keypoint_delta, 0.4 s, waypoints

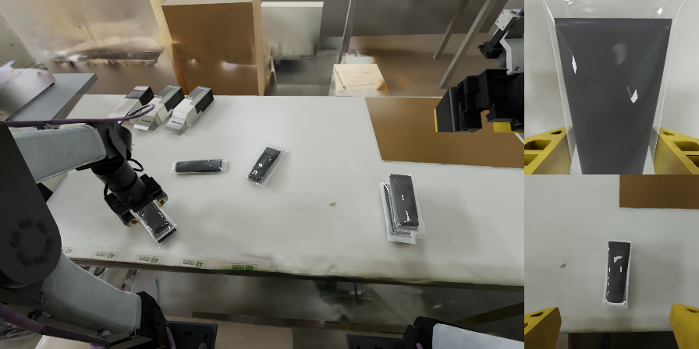R 297 242 278, 3 87 49, 100 1 -7, 72. L -306 500 304, -5 100 5, 71 -1 71, 50. Camera 551, -4 77 63, 100 5 0

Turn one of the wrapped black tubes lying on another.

R500500500495500500504500500 L500509500495501496502500504
